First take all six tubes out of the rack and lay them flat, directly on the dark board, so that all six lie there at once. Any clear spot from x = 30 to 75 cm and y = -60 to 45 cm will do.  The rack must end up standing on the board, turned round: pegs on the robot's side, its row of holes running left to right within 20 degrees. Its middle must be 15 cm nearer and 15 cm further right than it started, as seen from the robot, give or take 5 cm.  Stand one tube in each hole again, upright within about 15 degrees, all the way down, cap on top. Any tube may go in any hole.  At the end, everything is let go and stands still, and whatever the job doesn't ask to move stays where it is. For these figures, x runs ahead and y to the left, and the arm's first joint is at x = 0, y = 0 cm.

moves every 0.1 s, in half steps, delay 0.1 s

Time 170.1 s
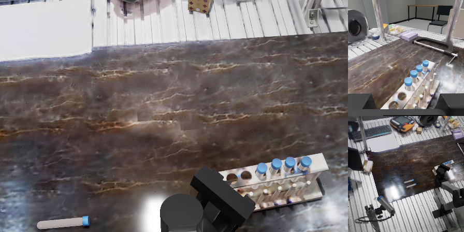C560 R528674312564526573574505433035

R445486450505508540500
R437484459507508542500
R427476476509508543500
R425462489512510546500
R423458500513512548500
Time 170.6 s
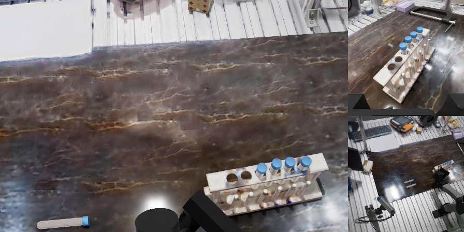C560 R516681298557550565570511430042

R421462505512512553500
R420468509508514554500
R418476512502514555500
R414484513496514555500
R410490512494514555500
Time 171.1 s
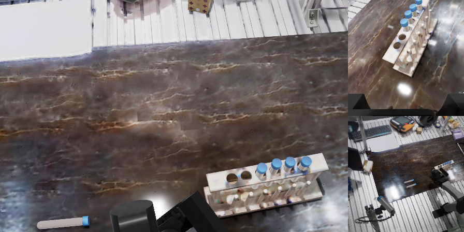C560 R502680295545569557559525423042

R405492515492514554500
R403492516490514555500
R401494516487516553500
R398494513485518552500
R396494513482518550500
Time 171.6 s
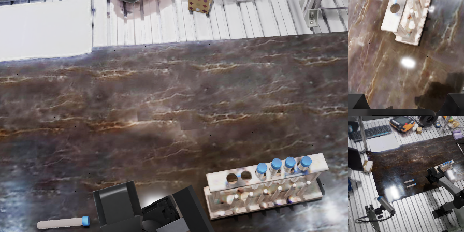C560 R486683295527586543543529415042

R396494513480520551500
R404494511481520546500
R414492511484518540500
R425488508486516535500
R448484508492512525500
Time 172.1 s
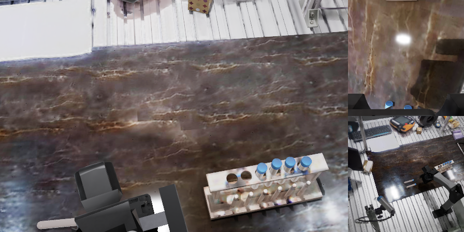C560 R470687296508596527526524406042

R456482507493510520500
R461482508494508516500
R461484508494506516500
R465486507495506514500
R469486506495506512500
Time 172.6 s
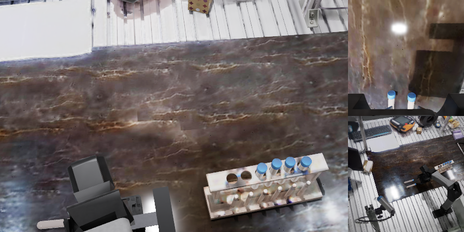C560 R463687296499598520517520403042

R471484506495504512500
R471484508497504511500
R473484507497504511500
R479484508498502507500
R483482507
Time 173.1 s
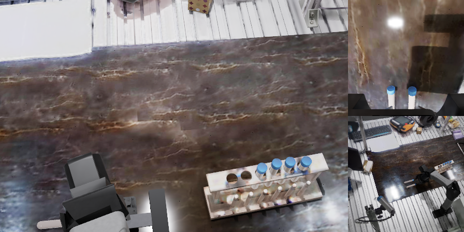C560 R459688296494599516513516402042

R488482507
R489482507
R492482508
R492482508
R491486506
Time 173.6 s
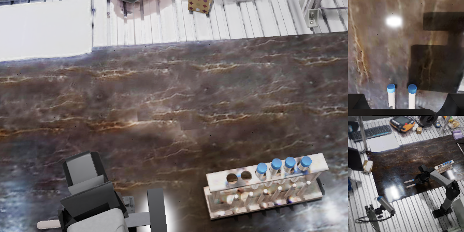C560 R458687296493599515512516402042

R496492501
R500498500
R500498500
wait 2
R499524498493502498500
R499544496488502495500
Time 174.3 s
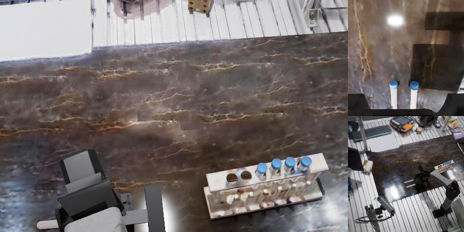C560 R457686297493599515512516402042

R500552494486502493500
R502550491486500493500
R502540493488500495500
R502534493491500496500
R502528493493500496500
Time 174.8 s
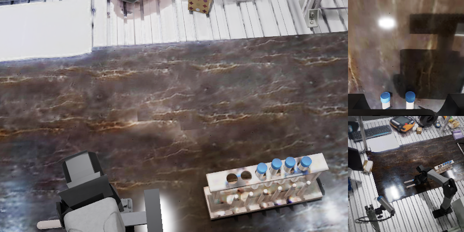C560 R458695296496600506512507401042

R501520496
R501520496495500497500
R503522495495500497500
R503524495493500498500
R503522495493500498500
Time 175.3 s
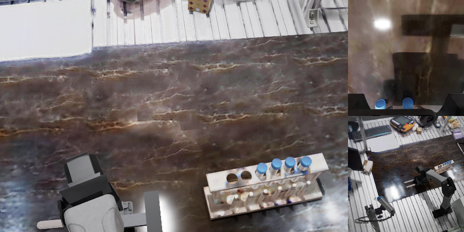C560 R458699295498600502512503401042

R503518495
R501510498
R502506499
R502506499
R502506499
R501504498
R502504499
R502504499
R501504498
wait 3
R501502498500500500460
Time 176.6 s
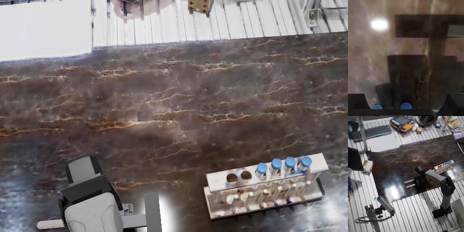C560 R458701294499600500512500401042

R501502498500500500460
R501502498500500500473
R501502496499500498485
R503502495498500499485
R503502497499500498485
R501478502507500502490
R498454507514500505490
R507432511523492502490
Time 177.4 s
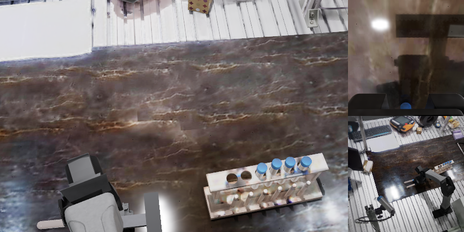C560 R458701294499600501512501401015

R514410515535484501490
R531404523544476494490
R548410526547470490490
R563422527545470482490
R576428527543470476490
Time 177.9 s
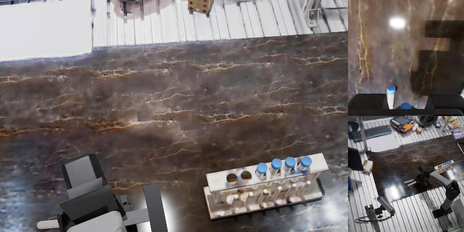C560 R459689296495598518521518404015

R580426526543472474490
R580424526544472472490
R579424524543474468490
R578424522542476464490
R582428521539480461490
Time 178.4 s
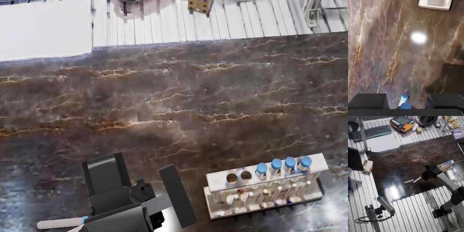C560 R472676302502589545541541418015

R584428521539482459490
R586432520538484457490
R588434518537486453490
R589440516535490451490
R589442514532494450490
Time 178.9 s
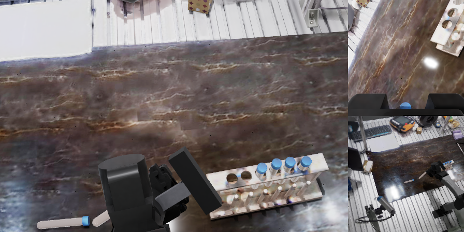C560 R483666307511575565557549434015

R592446513530498449490
R594446512525500448490
R601450512523504448490
R603454512521506449490
R604460509519508447490
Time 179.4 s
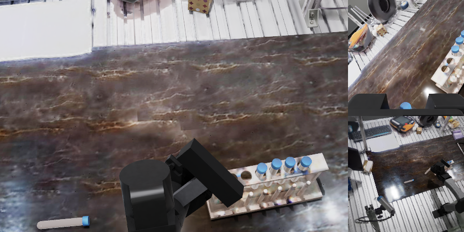C560 R498657314527552581573544448015

R602466508517510446490
R602470508515514446490
R603474506513518447490
R605478505509522448490
R598488503504524451490
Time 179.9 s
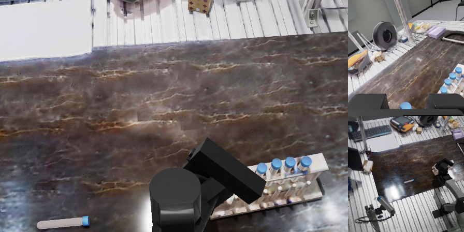C560 R515651320543526586581532450015

R577502500496520462490
R565510497493522465490
R560506499496522468490
R557504497498522469490
R554508492495522474490
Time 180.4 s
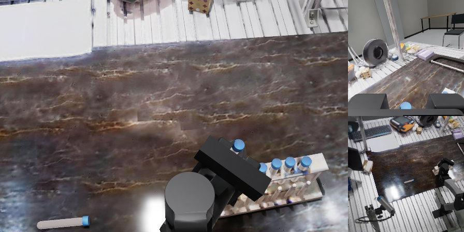C560 R526649323555510583581518444015

R543516489492520479490
R534518489493518483490
R528518488496518485490
R524520489496516486490
R522520490494516487490
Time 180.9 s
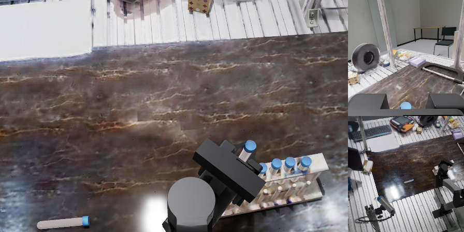C560 R531651324562503579578511438015

R518518491495514489490
R514512490495512491490
R512506491494510493490
R510502491495508495490
R507498494497506497490
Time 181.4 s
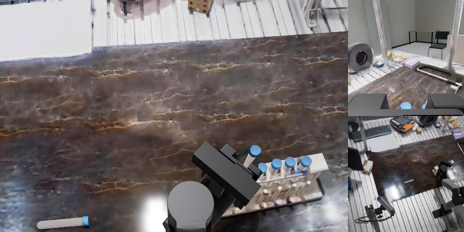C560 R534654323566501575575506434015

R507498494497504497490
R505498495497504497490
R505498497
R503498497
hold
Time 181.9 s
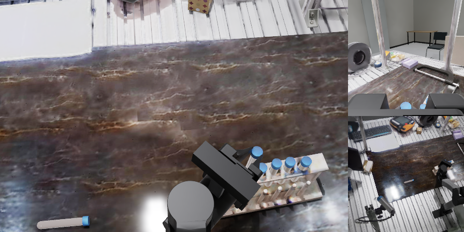C560 R534654323568501574574504433015

hold
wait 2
R499512502498500501490
R497526505494500500490
R496534507492500500490
R496536507490500501490
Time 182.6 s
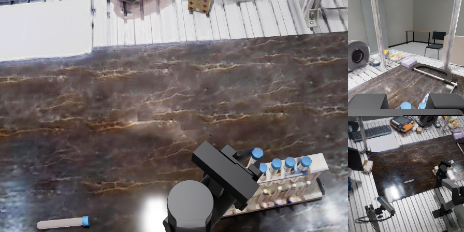C560 R535656323568502573573503432015

R498528507492500500490
R499526504494500500490
R499534502500500500490
R498544501504500501490
R499556496
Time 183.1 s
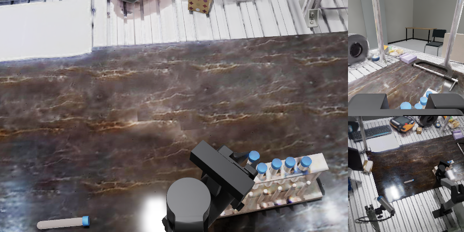C560 R534662324568504573573501432015

R498560494
R499550496
R498532499
R498526499
R498524499
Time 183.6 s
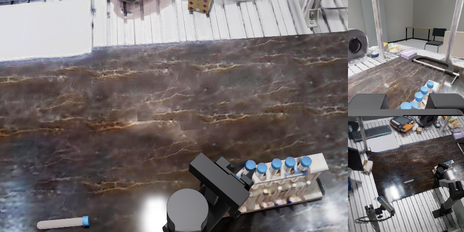C560 R534670323568504573573501432015

R498524499
R498526499
R498526499
R498524499
R499520498
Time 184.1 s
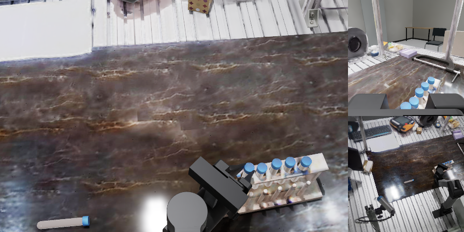C560 R534674324568504573573501432015

R499512498
R498506499
R498504499
R498504499
R498504499
R498506499
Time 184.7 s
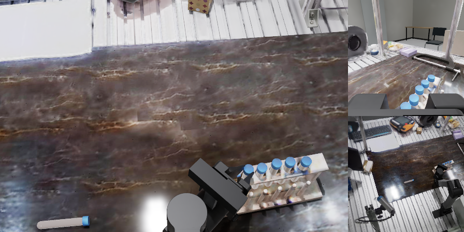C560 R534675324568504573573501432015

R499506498
hold
hold
hold
R500500500502500499518
R500500500500500500518
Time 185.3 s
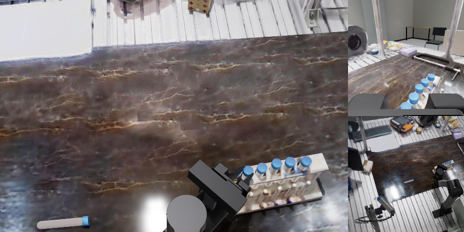C560 R534676323568504573573501432015

R500500500500500500517
hold
hold
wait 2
R489486490499498502500
R478470479
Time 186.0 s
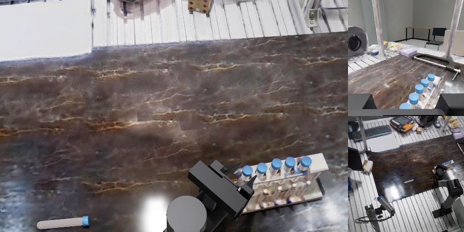C560 R534677323568504573573500432033

R466452474502498508500
R462430475511500510500
R466438482511502518500
R470454487509502525500
R468460496508504531500
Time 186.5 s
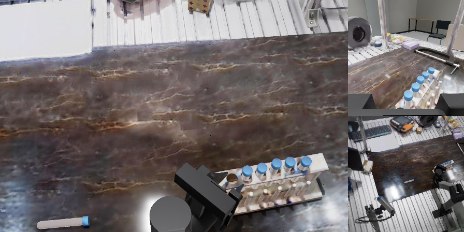C560 R527675317566515574575497434033

R461444510514504538500
R453432519519504540509
R450430524522506544509
R442438524521506546500
R436444523517504549500
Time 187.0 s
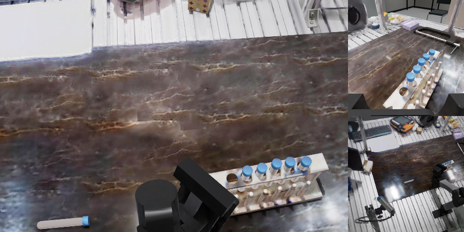C560 R520677313564536568572503431043

R426450524514506554500
R417452524514506558500
R412458528514508560500
R410472526508510562500
R409486524501512560500
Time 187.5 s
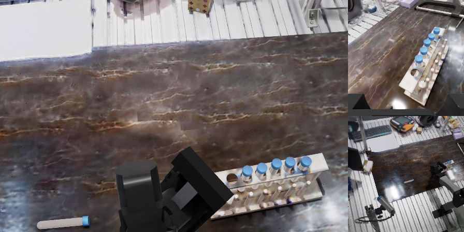C560 R508675311554557562565517426042

R409494522498512561500
R407494523497514559500
R406494519495516559500
R399498519493516558500
R396500515491518558500
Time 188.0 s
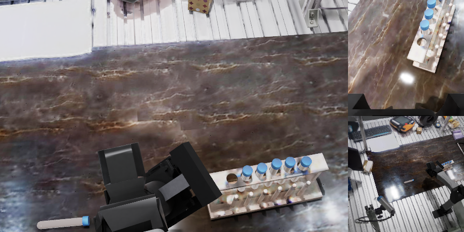C560 R493678310539578549551526418042

R394502514488518557500
R393502512488520555500
R393502510485522554500
R392502508485522552500
R399500508484522548500
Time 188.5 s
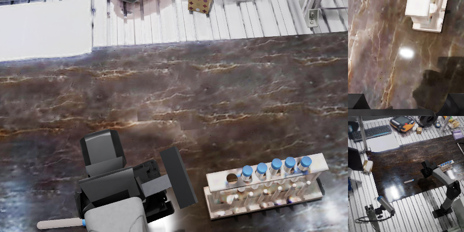C560 R476683309520592533533525409042

R409498508485522543500
R422494510488520539500
R443488511493514529500
R451484511496512524500
R455484510495510520500
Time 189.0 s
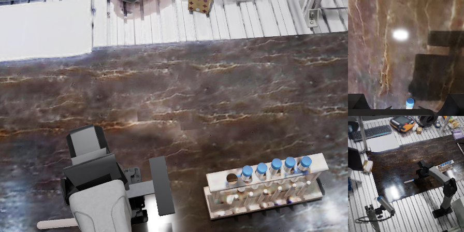C560 R464686308506598521518519404042

R456486512495508520500
R459488511496508518500
R463488510496506518500
R465486509496506516500
R466486511498506515500
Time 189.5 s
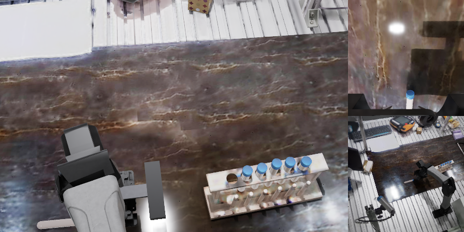C560 R459687307500599515512515402042

R466486513498506515500
R472484512499504513500
R478482512501502510500
R483482513502502508500
R483482513504500507500
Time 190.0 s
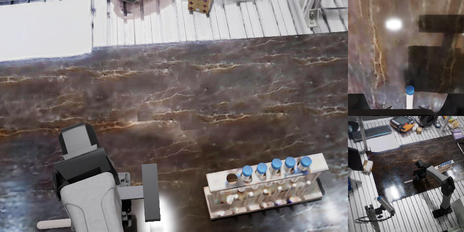C560 R456688307497599513509513401042

R485482512504500507500
R485482512504500507500
R489486511503500505500
R492492508
R497498503
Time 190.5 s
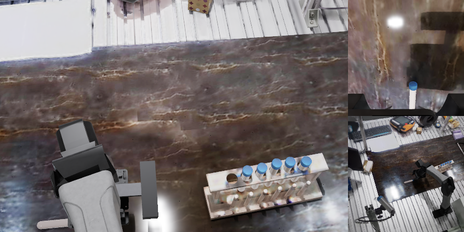C560 R455686309494599514508515401042

hold
hold
hold
R501524498493500498500
R503544495488500495500
R504552493486500495500
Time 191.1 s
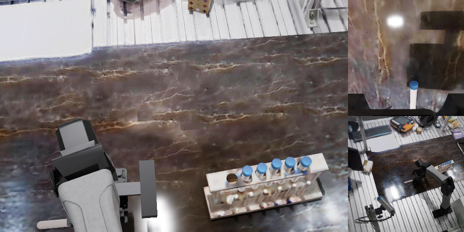C560 R454687309494599513509513401042

R504548491486500495500
R504536493491500496500
R504532493491500496500
R504526493493500498500
R505520495
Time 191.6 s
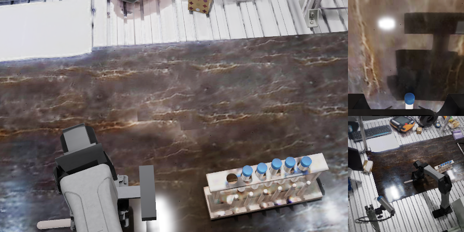C560 R455696308497600505509505401042

R505518495495500497500
R504520493495500497500
R504524493493500498500
R504524493493500498500
R505518495
